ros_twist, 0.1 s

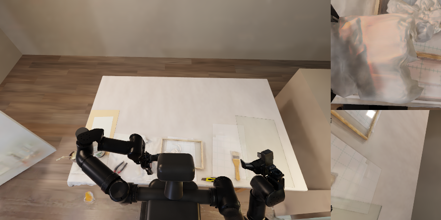R 248 -432 257, 75 30 -59, 38 -92 1, 107. L 222 146 56, 2 -22 -98, -99 -11 0, 86. Camera -113 18 1270, 55 4 -83, 5 -100 -1

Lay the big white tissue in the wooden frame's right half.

right_twist: {linear: {x: 0.000, y: 0.000, z: 0.000}, angular: {x: 0.00, y: 0.00, z: 0.00}}
right_gripper: {position: 0.107}
left_twist: {linear: {x: 0.107, y: -0.217, z: -0.006}, angular: {x: -0.04, y: 0.02, z: -0.03}}
left_gripper: {position: 0.080}
